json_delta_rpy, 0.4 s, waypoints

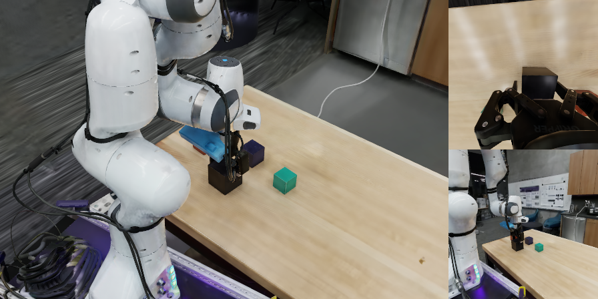R 360 4 41, -1 0 -100, 28 96 0, 88. Camera -515 -486 969, 67 37 -64, 49 -87 0

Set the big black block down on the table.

{"arm": {"position": {"x": -0.5, "y": 0.6, "z": -0.3}, "rotation": {"roll": -0.1, "pitch": -0.4, "yaw": -0.4}}}
